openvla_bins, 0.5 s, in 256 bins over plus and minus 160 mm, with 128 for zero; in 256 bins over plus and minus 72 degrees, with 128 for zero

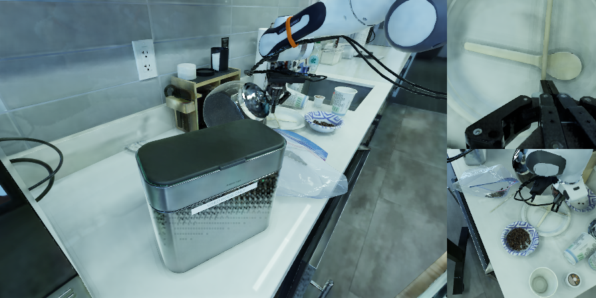R 213 -169 933, -1 83 55, -100 0 -2, 4. Camera 405, 2 -84 -55

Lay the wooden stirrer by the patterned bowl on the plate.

127 128 129 128 128 128 72
